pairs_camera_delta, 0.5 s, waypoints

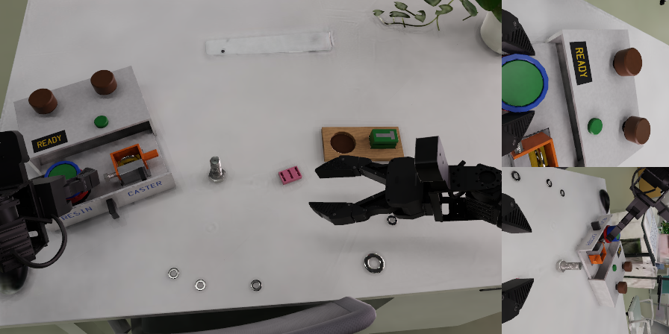R 116 39 733, -86 4 51, 23 -86 46, 59. L -338 21 791, -12 -19 97, 98 -16 9, 70. Camera 767, 0 -47 -88

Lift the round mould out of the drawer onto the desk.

R: position x=+0 y=+0 z=+0 grip=+1 | L: position x=+84 y=-17 z=-44 rotation rx=+0.6 ry=-2.3 rz=-4.7 grip=-41
